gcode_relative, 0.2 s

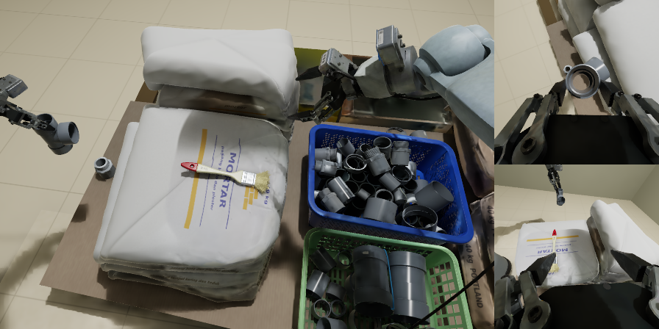R 596 -35 563, 19 79 -59, 98 -9 19, 101. L 536 596 437, 38 -14 -91, -35 -94 0, 56. Camera 110 -5 1036, 53 8 -84, 14 -99 0

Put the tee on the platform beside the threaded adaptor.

T1 G91 G1 X49.1 Y-24.7 Z-50.6 A-1.3 B2.1 C-12.7 S101.4
T2 G91 G1 X0.0 Y0.0 Z0.0 A0.0 B0.0 C0.0 S14.7
